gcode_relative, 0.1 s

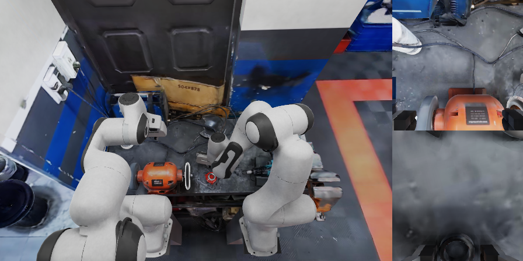R 288 -56 15, -15 3 -99, -24 -97 1, 39. L 322 267 319, -1 2 -100, 0 -100 -2, 78. Camera -143 24 1181, 50 1 -87, -1 -100 -2

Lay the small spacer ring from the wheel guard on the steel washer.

T1 G91 G1 X0.0 Y0.0 Z0.0 A0.0 B0.0 C0.0 S40.2
